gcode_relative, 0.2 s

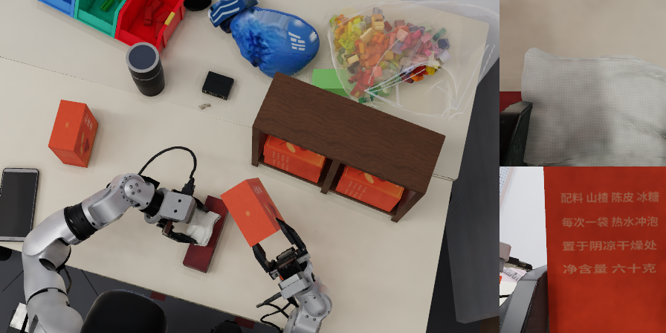R 280 -135 217, 48 73 49, 67 -67 32, 49. L 277 -6 89, -4 -80 -60, -100 4 1, 55. Camera 42 -174 1392, 28 8 -96, 30 -95 0

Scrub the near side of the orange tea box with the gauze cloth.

T1 G91 G1 X3.9 Y-0.9 Z-2.7 A-3.5 B-1.0 C-3.1 S7.3
T2 G91 G1 X-0.1 Y-3.5 Z-12.4 A1.4 B-0.5 C-0.3 S14.7
